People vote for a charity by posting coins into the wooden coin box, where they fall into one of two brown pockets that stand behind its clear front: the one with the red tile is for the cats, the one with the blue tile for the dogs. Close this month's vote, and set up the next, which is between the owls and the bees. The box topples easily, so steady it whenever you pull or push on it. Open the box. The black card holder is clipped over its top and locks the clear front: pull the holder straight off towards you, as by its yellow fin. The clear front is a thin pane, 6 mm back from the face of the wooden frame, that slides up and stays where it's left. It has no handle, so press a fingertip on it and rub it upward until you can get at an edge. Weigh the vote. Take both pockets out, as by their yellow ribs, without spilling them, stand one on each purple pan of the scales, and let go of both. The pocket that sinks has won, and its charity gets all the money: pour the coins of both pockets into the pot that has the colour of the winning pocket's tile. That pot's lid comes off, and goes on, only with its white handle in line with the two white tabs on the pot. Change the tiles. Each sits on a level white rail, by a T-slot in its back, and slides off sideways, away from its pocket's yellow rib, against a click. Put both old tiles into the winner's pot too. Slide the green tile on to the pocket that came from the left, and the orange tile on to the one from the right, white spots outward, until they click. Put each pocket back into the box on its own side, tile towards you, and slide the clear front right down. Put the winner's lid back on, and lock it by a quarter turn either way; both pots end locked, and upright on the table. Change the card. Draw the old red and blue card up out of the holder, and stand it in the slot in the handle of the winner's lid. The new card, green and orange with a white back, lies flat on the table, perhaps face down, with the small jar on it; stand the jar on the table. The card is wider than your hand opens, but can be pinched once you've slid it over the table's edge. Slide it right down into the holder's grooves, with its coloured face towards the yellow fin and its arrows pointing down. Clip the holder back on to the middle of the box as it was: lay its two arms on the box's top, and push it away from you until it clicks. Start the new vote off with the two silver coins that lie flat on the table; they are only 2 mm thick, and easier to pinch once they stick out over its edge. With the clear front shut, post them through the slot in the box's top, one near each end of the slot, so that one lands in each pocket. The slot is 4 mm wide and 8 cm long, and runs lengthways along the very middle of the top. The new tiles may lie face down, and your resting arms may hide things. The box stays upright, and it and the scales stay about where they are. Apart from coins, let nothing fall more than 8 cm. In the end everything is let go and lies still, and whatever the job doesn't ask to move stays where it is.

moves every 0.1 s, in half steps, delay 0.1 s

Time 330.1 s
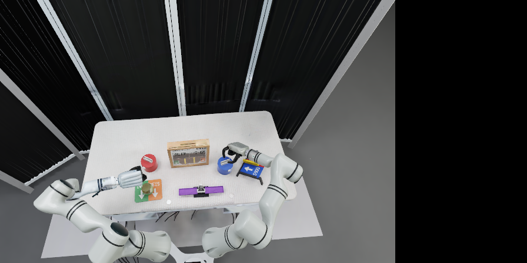C557 R532779389434560455444499583027e579691335 L419766363507586551599499488000e375687311

L487504491
L487504491502500500500
L487504493
L492504495
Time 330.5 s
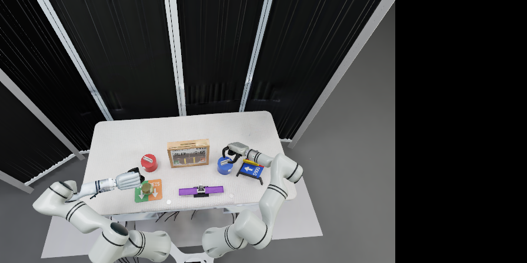C557 R532779389434560455444499583027e579691335 L417767362507585552599500488000e374688310

hold
hold
hold
R514500499504516498493
R528500496510532497493
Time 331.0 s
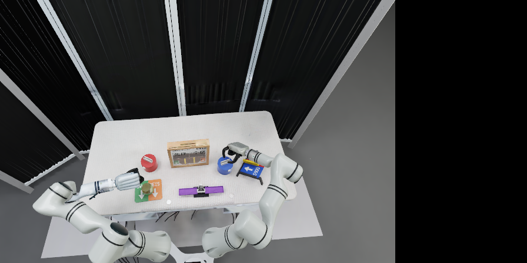C557 R533779389433562459446498584027e580691333 L417767361507585552599499487000e374688310

R536498497510540499500
R536496499510540501500
R536496499510540501500
R536496497510540501500
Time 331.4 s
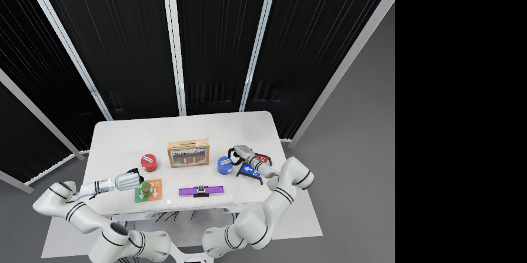C557 R540780388427566483470491595025e587689328 L417767361507585552599500487000e374688310

R536496499510540503500
R536496499510540501500
R534498497510540501500
R534498497512538501500
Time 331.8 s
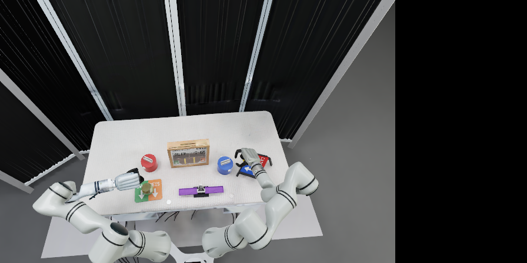C557 R548779387427568509497483599025e590694324 L417767361507585552599500487000e374688310

R535500495512538499500
R535500495512538501500
R533498495512538501500
R535500495512538499500
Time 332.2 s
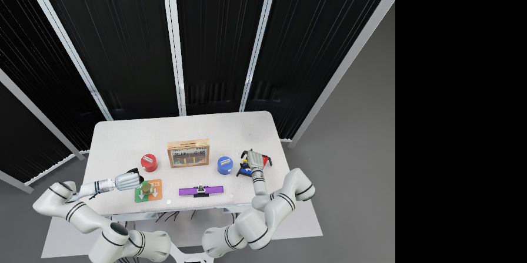C557 R555778386434567534522474594025e591705323 L417767361507585552599500487000e374688310

R532500497512538501500
R535500495510538499500
R537500495508538503500
R539502493508536507500e491552481
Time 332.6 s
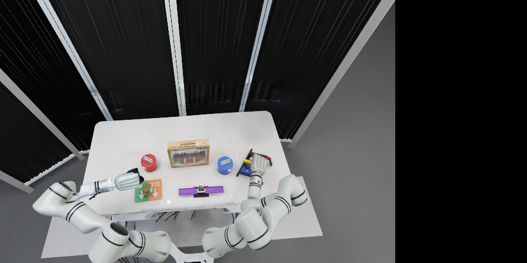C557 R562778386446563555546468583025e589717321 L417767361507585552599500487000e374688310

R543504491503534510500e500538476
R545504491501532514500
R547504492496530520500
R547506490494530524500
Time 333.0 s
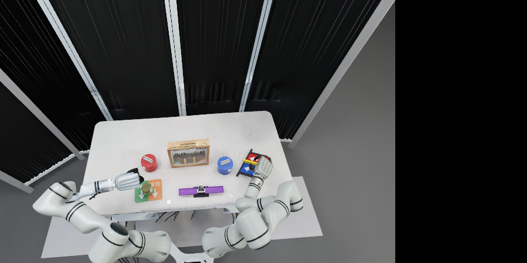C557 R571779384454558567567473569025e589722317 L417767361507585552599500487000e374688310

R549504492494530526500
R549506492494528528500
R549506490494528526500
R549506490492528525500
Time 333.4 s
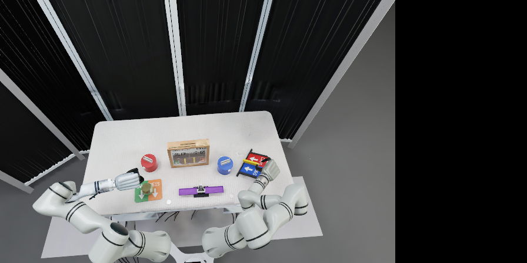C557 R581780382458553574583490554025e593720313 L417767361507585552599500487000e374688310

R547504492492528527500
R547504492494528528500e522482470
R539506491492526527500e520482471
R535508491490524529500
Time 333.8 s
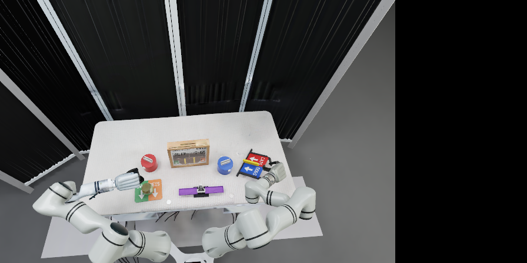C557 R589781381463549579592510537025e597715309 L417767361507585552599500487000e374688310

R526508496490520529500
R518510495490518531500
R506510498487518533500
R502510498487516533500
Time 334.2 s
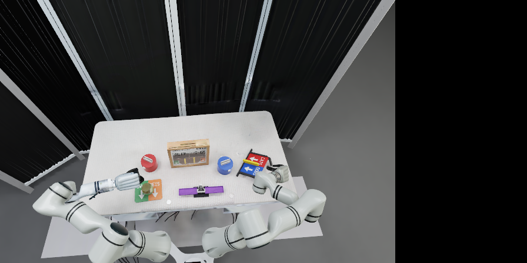C557 R593783380463548579592533523025e600710306 L417767361507585552599500487000e374688310

R496512502487514535500
R498512500487514535500
R496510500487514535500
R496512500487514533500
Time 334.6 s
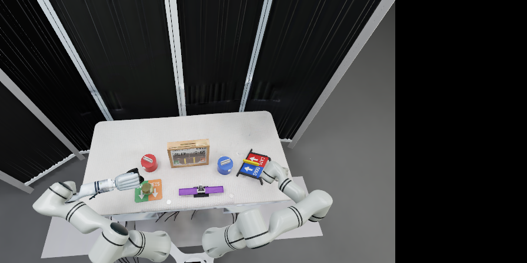C557 R592786380458546578582556510025e601706305 L417767361507585552599500487000e374688310

R496512502487516535500
R496510502487516535500
R494508504489516535500
R492510503487514535500
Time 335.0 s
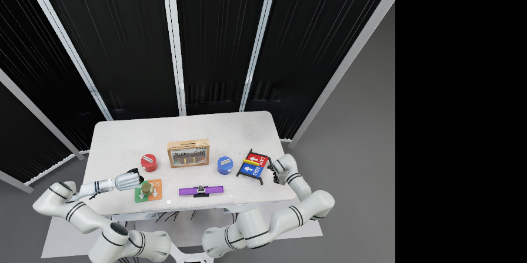C557 R592788379456544578566575496025e600706306 L417767361507585552599500487000e374688310

R490512503487514535500
R490512503487516535500
R490514501487514535500
R490512501487514535500
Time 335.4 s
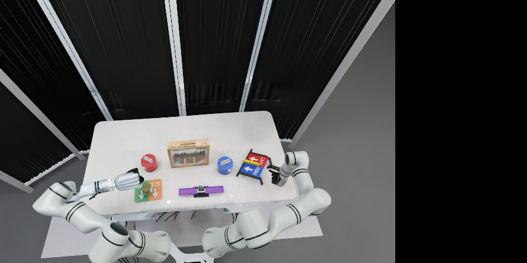C557 R591791380453540578545587483025e598708309 L417767361507585552599500487000e374688310

R492506501492510521500
R492502503497504508500
R494500502
hold
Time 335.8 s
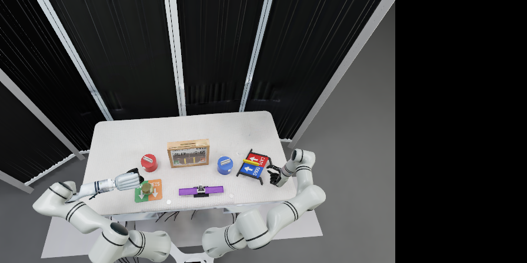C557 R591792380452538579536591478025e596710313 L417767361507585552599500487000e374688310

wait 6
R490506505
R479512510
R477512512
R485510511
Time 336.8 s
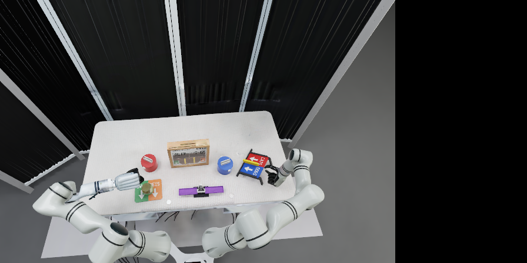C557 R587793381452538579535591478025e595711314 L417767361507585552599500487000e374688310

R491506507
R491506507
R491508507
R489508507
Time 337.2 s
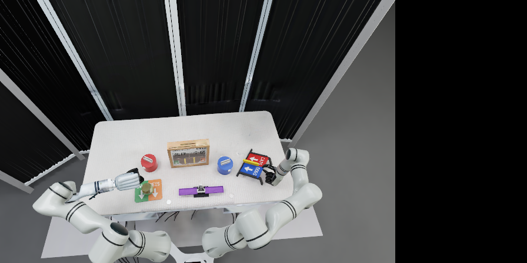C557 R584795383452538579536591478025e595712315 L417767361507585552599500487000e374688310

R496504504
hold
R498502502500500500478
R498504504500500500478
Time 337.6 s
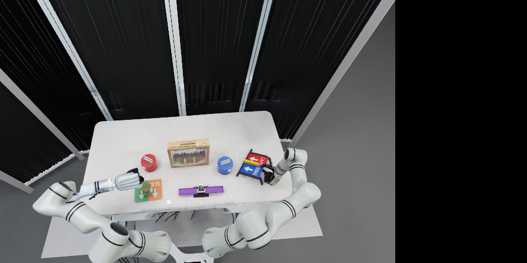C557 R583795383452537579535591478004e594713316 L417767361507585552599500487000e374688310

R500504502
R504504498
R504504498
R504504498
R504504498
R504504498
R504504498
R504504498
R504504498
R504504498
R513500493
R521494488
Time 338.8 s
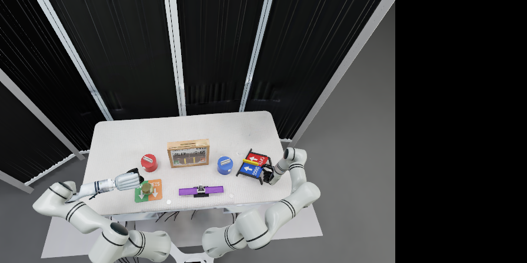C557 R583795384451537579535591478003e594712315 L417767361507585552599500487000e374688310

R540484477
R551476470
R557472468
R557472466
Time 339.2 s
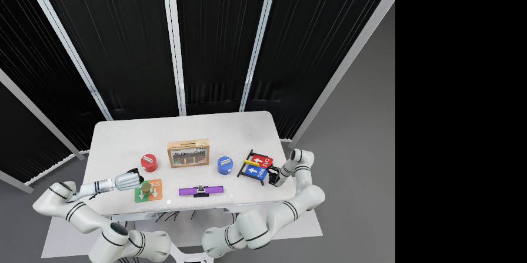C557 R591791378451538579536591478003e597710312 L417767361507585552599500487000e374688310

R557472466
R557472466
R553472470
R546476476
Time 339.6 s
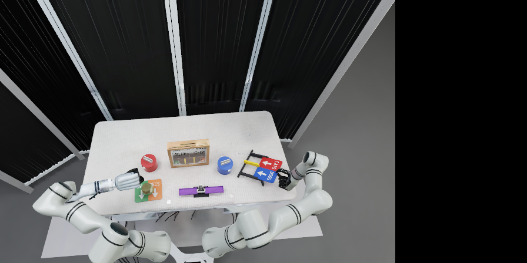C557 R602785372451538579536591478003e600707307 L417767361507585552599500487000e374688310

R536482481
R521490490
R519490491
R519490489
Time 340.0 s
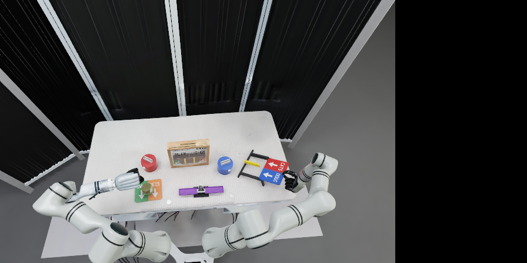C557 R606783369451538579535591478003e601705306 L417767361507585552599500487000e374688310

R521490490
R517492491
R517492491
R515492491
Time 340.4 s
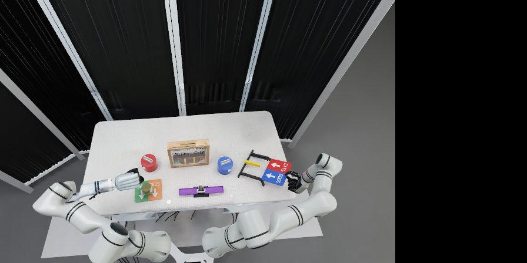C557 R609781367451538579535591478003e601704305 L417767361507585552599500487000e374688310

R517492491
R515492493
R508496497
R504498500
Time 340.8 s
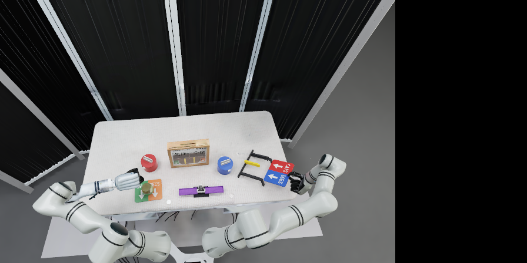C557 R611780366452538579535591478003e601703305 L417767361507585552599500487000e374688310

hold
hold
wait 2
R479474506501490486500
R457448515500480474500
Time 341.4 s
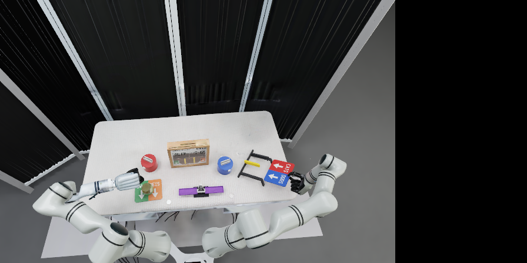C557 R610778367452540578539589478003e601701304 L417767361507585552599500487000e374688310

R451438516500474470500
R455440513499476468500
R451440512501476468500
R449438516500474470500
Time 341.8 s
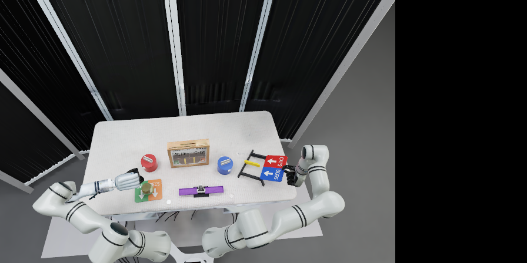C557 R599765370449550570560579487003e601691304 L417767361507585552599500487000e374688310

R451440516498474470500
R450438518501476468500
R450444520502476468500
R450450522502476470500
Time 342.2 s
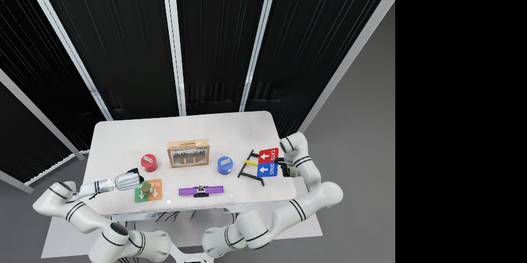C557 R588753374450561561577563499003e597683310 L417767361507585552599500487000e374688310

R452468528504476470500
R453482534508476471500
R451498540512476471500
R452506544514476471500
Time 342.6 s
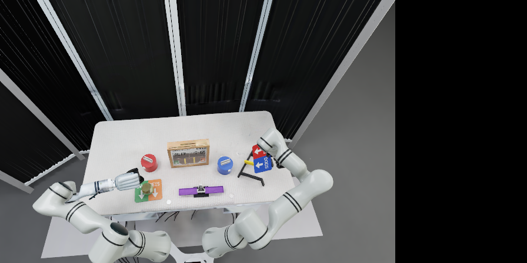C557 R579749381455568558588545516003e590680320 L417767361507585552599500487000e374688310

R452510544512476473500
R452508544512476473500
R450508546512476473500
R450508546514476471500
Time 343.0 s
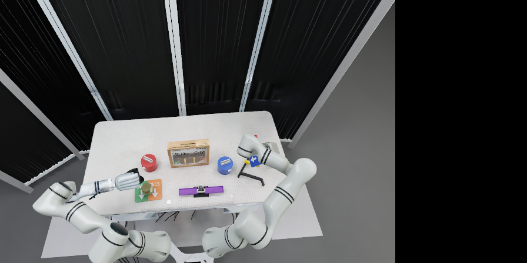C557 R569751390459571557591525534003e582684331 L417767361507585552599500487000e374688310

R450508546514476471500
R450508544512476473500
R452508544514478473500
R452508544514478473500e437514533
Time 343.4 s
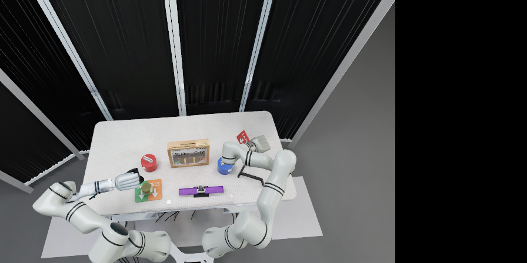C557 R559752400464573558586503550003e570689339 L417767361507585552599500487000e374688310

R450508544514476471500e436512529
R450508548514476471500
R450510546512476473500
R450508544512476473500
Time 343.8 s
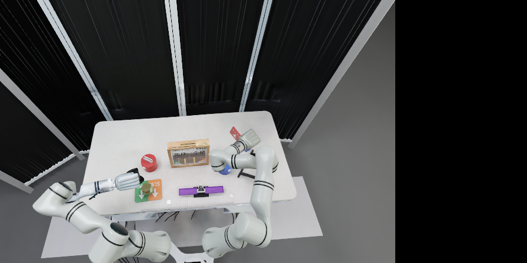C557 R550754409470575559576481563003e559693345 L417767361507585552599500487000e374688310

R453508536512474477500
R458508527508472479500
R469506508501472484500
R476504494495468488500
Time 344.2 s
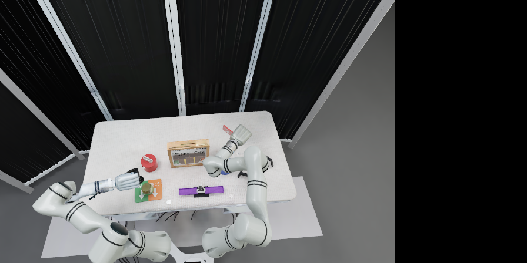C557 R541755414470576557558467574003e554695346 L417767361507585552599500487000e374688310

R487504481491466491500
R494502471489466493500
R497502468486466495500
R497502468486468495500
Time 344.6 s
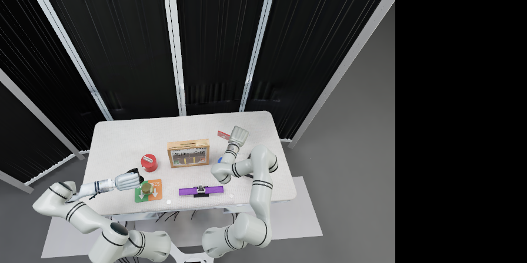C557 R538756409461582542536471589003e562688343 L417767361507585552599500487000e374688310

R497502468486468495500
R495502467484466495500
R495502467485466493500
R495502465486466495500
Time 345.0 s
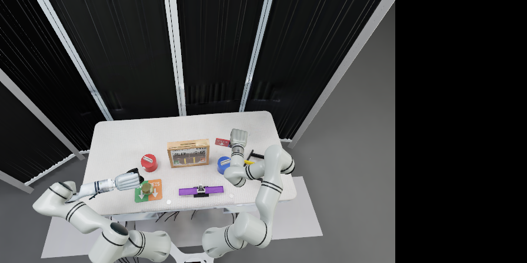C557 R537756402457587523512480597003e571679337 L417767361507585552599500487000e374688310

R493504465486464495500
R495504465484466495500
R498502480490480497500
R500502480492482497500
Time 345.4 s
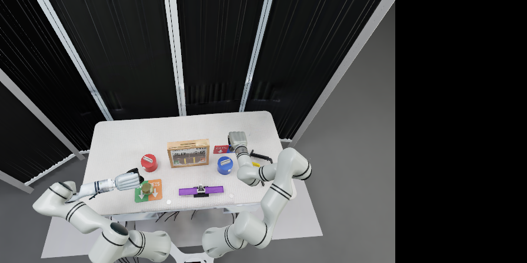C557 R535756397456590506490489599003e578670329 L417767361507585552599500487000e374688310

R496504478490478497500
R500502480490480495500
R501502488496490498500
R501502490496490498500
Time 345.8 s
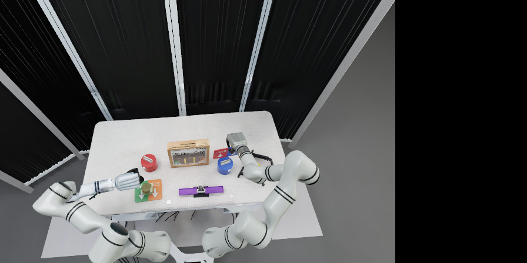C557 R534757393458591496478494597003e580666324 L417767361507585552599500487000e374688310

R499502486494488498500
R497500486494486498500
R497502486494486500500
R499502486494486500500
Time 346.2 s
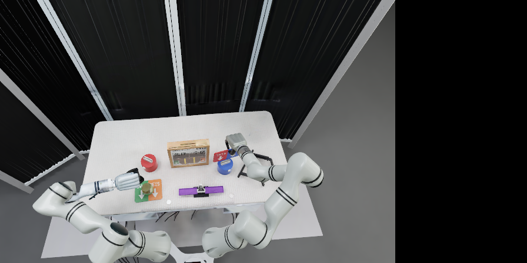C557 R533757390460591488468498595003e582665321 L417767361507585552599500487000e374688310

R503502492496492498500
hold
hold
hold
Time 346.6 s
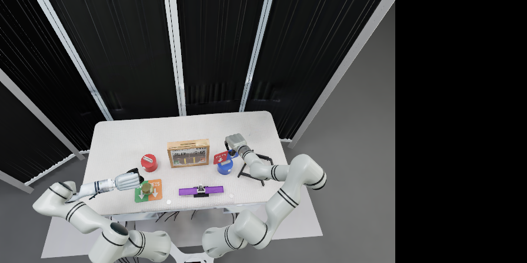C557 R533757389461591485465500594003e583664320 L417767361507585552599500487000e374688310

R500508500496500500500
R498516502492498497500
R498514502494496500500
R496514498
R500516498
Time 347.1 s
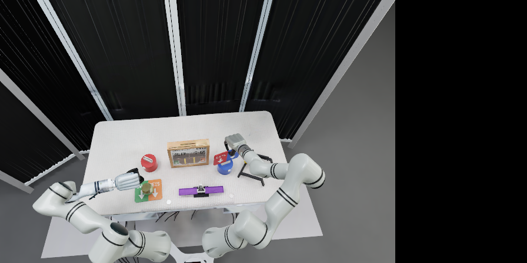C557 R533759390462591482463503593003e582665321 L417767361507585552599500487000e374688310

R498514498
R500512500
R500516500
R502518500
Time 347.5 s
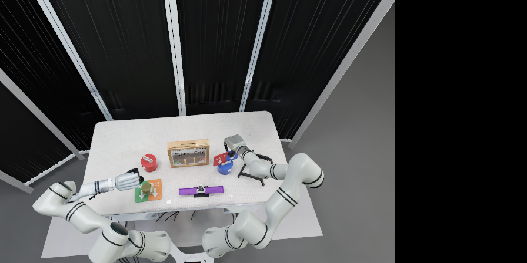C557 R533762390462591482463503593003e583667322 L417767361507585552599500487000e374688310

R502510500
hold
hold
hold
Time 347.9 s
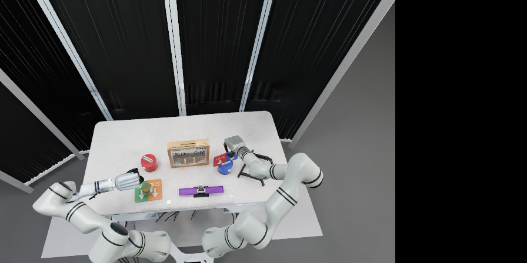C557 R533763390462591481463504593003e583668323 L417767361507585552599500487000e374688310

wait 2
R500500498500500500524
R500500500500500500524
R500502498500500500513
R500502498
hold
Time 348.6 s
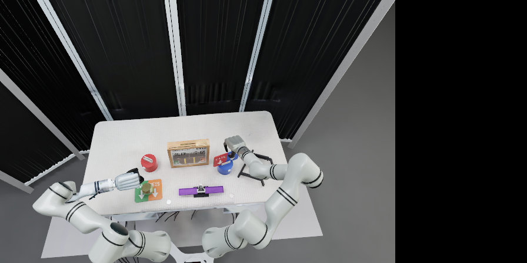C557 R534763390462591482464503593018e583667322 L417767361507585552599500487000e374688310

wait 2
R496478498
R494454500
R519448510500508496507
R543456511500516494507
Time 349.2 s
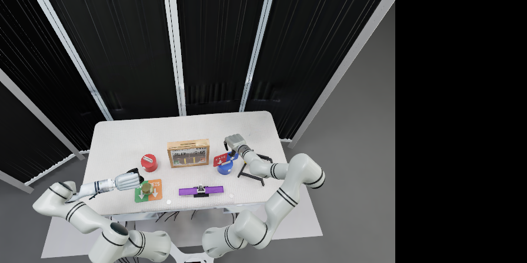C557 R535757390463591482465504594020e582663319 L417767361507585552599500487000e374688310

R561470513500522494505
R565480513500522494500
R563484513500522494500
R563494515501526492500
